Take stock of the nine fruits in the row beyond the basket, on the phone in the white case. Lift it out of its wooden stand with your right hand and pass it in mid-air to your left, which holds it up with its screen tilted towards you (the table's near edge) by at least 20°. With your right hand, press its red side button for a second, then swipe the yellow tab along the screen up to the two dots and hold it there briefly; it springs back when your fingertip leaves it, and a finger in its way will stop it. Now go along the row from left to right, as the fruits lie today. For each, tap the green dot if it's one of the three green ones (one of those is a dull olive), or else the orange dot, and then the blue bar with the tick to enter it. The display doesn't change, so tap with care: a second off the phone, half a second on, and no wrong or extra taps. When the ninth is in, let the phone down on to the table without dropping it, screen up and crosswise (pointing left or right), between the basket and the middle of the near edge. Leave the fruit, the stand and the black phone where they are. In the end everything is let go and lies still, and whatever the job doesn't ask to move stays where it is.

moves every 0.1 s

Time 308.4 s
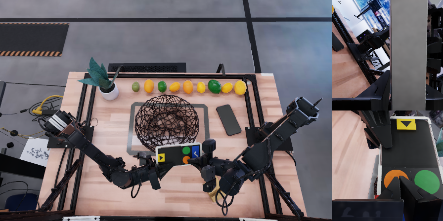C565 R517695286418549529497446584000 L504698284594499533518417448013

R511499504
R511501504
R512502505
R510501505
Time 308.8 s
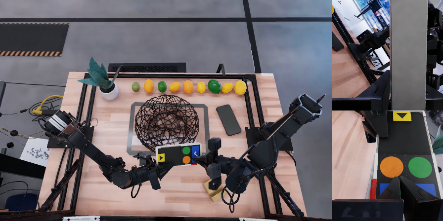C565 R521695287418549529497446584000 L504698284594499533518417448013

R505502504
R501503503
R499506504
R498507505
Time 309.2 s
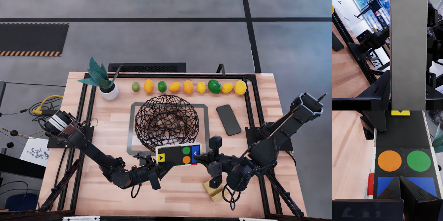C565 R522696289418549529498446584000 L504699284594499533518417448013

R499506503
R500503501
hold
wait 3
R501495497
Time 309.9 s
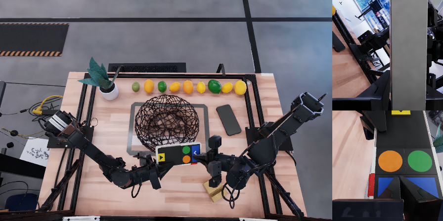C565 R522697289418549529497446584000 L504699284594499534518417448013

R502490494
R498491493
R494495494
R492498496 L500502500
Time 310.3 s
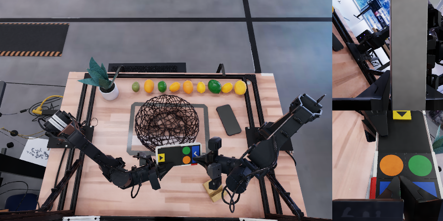C565 R521695287418549529497446584000 L504698284594499533517416448013

R491498496
R491499496
R491498496
R491499496
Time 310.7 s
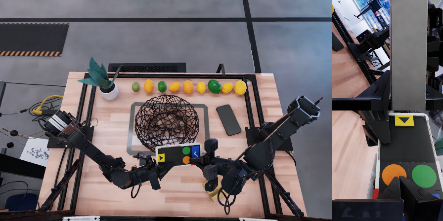C565 R517695286418549529497446584000 L504698284594499533518417448013

R491499497
R494501499
R497503501
R498505503
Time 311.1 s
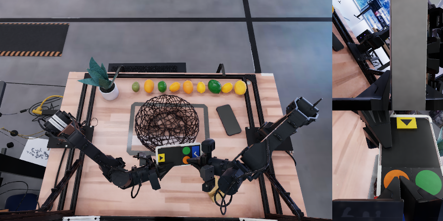C565 R515696286418549529497446584000 L504698284594499533518417448013

R498507505
R499504503
hold
hold
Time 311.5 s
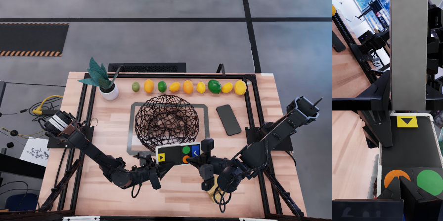C565 R515697287418549529497446584000 L504699284594500534519417447013

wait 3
R501494497
R502489493
R505492496
R507495500 L500502501
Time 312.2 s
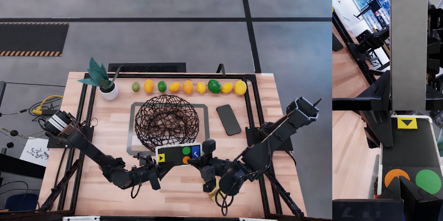C565 R516695286418550529497446584000 L504698283594499533517416448013

R508499502 L500502501
R509498502
R509499503 L500502501
R508499503
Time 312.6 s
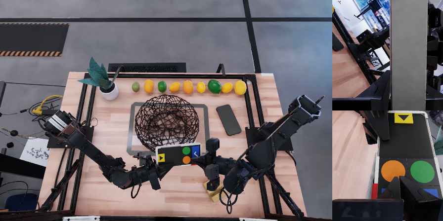C565 R519695287418550529497446584000 L504698284594499533518417448013

R508499503
R508500504
R505502504
R501503502
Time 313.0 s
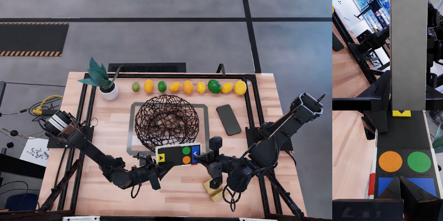C565 R522696288418550529497446584000 L504698284594499533518417448013

R499504503
R498506505
R499504502
hold
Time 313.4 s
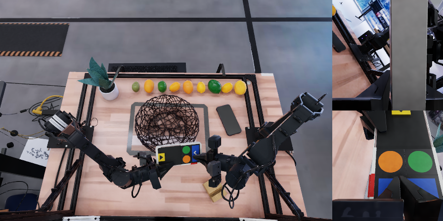C565 R522697290418549529497446584000 L504699284594500534519417447013

L500498499
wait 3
R501495497
R502490494
R519474495500500499540
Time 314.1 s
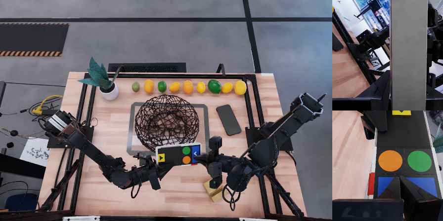C565 R523694288418550529497446584005 L504698284594499533517416448013

R534461498500500500540 L500502501
R542454500499500500540 L500502501
R542455500499500500540
R525472500499500500537
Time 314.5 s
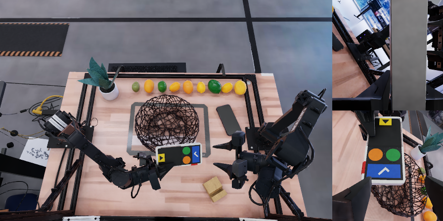C565 R538678287419550529497446584064 L504698284594499533517417448013

R508491500500500501523
R499499500500500501507
hold
hold
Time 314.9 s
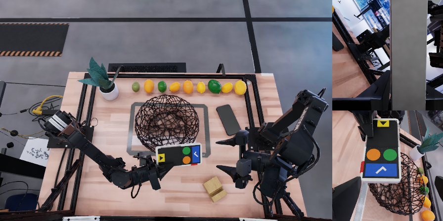C565 R539677287418550529497446584079 L504698284594499533518417448013

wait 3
L500500499499500500490
L502505495497501501490
L505509491496502502490
L507515486494503504490
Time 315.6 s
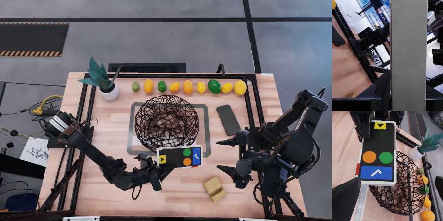C565 R539677287418550529497446584079 L505701282595503532519415450013

L508520483492504506490
L508524481490504508490
L507528480489504509490
L505531480489503510490
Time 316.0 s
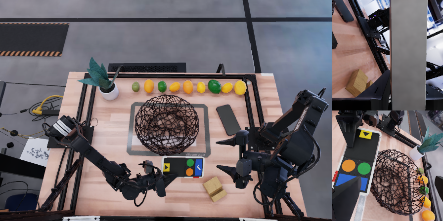C565 R539677287418550529497446584079 L507711274595517526527412461013

L502533480488502511490
L499533481487500512490
L497534484487499513490
L495533486487497513490
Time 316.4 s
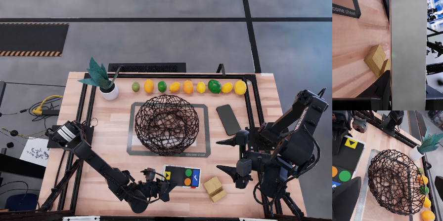C565 R539677287418550529497446584079 L506725267590538522542413476013

L492531488489496512490
L490527491490494511490
L490524494491494510490
L490520496492494509490
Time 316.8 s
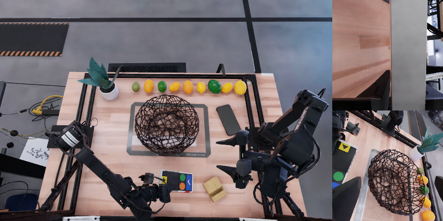C565 R539677287418550529497446584079 L502736264581554522557418491013

L491517497494494508490
L492512498496495506490
L495507499498497503490
L498503500
